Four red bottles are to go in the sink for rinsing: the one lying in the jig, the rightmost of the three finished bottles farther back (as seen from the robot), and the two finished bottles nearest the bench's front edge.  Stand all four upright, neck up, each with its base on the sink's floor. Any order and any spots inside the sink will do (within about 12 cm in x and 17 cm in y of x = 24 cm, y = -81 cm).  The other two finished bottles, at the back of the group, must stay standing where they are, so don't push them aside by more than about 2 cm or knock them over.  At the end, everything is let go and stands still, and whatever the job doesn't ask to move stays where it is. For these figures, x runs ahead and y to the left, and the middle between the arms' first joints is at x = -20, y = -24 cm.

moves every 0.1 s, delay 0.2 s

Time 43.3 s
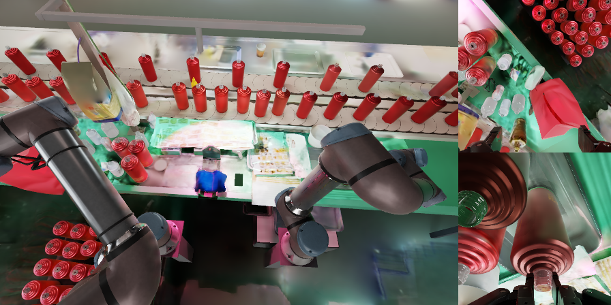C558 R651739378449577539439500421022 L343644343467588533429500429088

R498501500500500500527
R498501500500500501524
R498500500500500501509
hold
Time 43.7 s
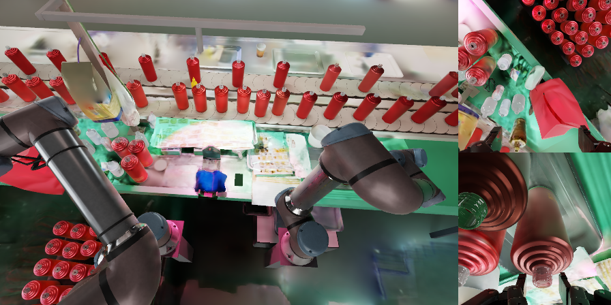C558 R651740378449577539439500421044 L343644343467588533429500429088

hold
hold
hold
hold
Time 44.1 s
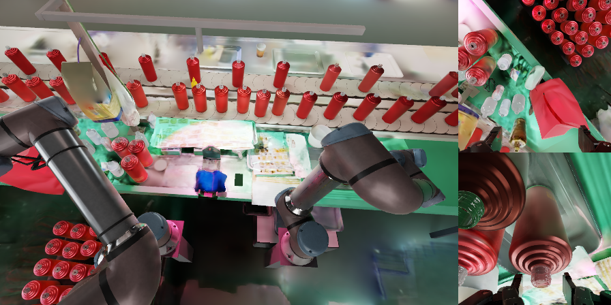C558 R650740378449576539439499421048 L343644343467588533429500429088

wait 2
R502493499
R502486499
R500468498
R497451498
R480448502
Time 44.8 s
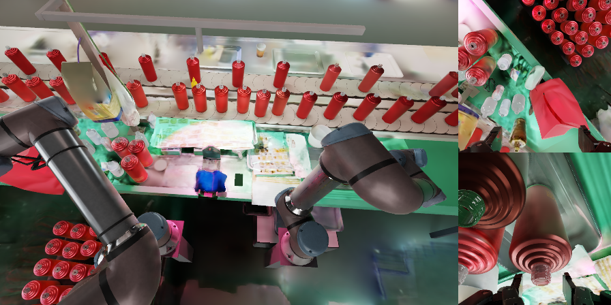C558 R650739378448576539439499421048 L343644343467588533429500429088

R464449506
R438457513500499499500
R417465518500498499500
R399472519
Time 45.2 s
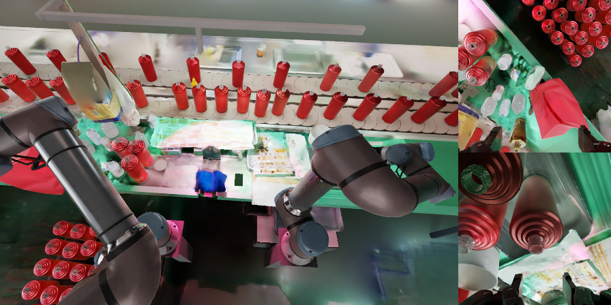C558 R647727378448576539439500421048 L343644343467588533429500429088

R389477520500497500500
R384480518500497500500
R381482516500497500500
R380484514500497500500
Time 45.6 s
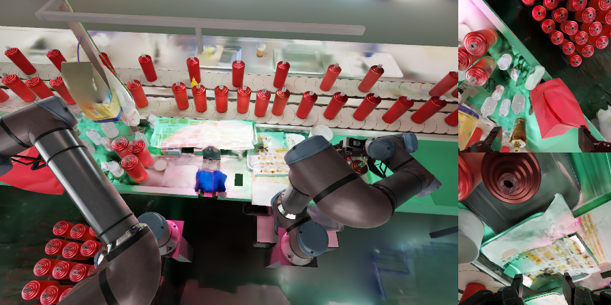C558 R625719382448577538441500420048 L343644343467588533429500429088

R379485511
R378487509500497500500
R378488506
R378490503500497500500
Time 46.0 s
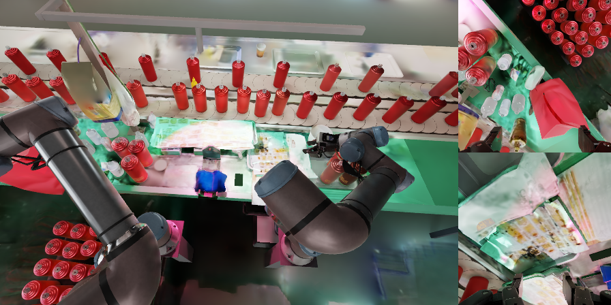C558 R596715385447577537443500418048 L343644343467588533429500429088

R378491501
R377493498500497500500
R377494496
R377496494
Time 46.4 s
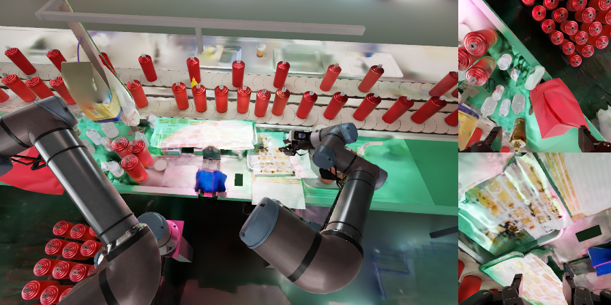C558 R566712386447577535444500417048 L343644343467588533429500429088

R377497492500498500500
R377498490500498501500
R377499490500497501500
R377499489
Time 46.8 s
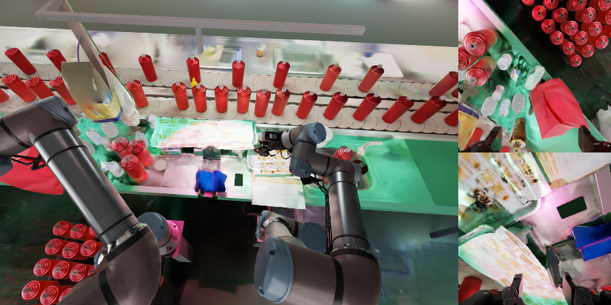C558 R537711384446577534446500416048 L343644343467588533429500429088

R377499489
R377497490501498500500
R377498490501498500500
R376498490501498500500
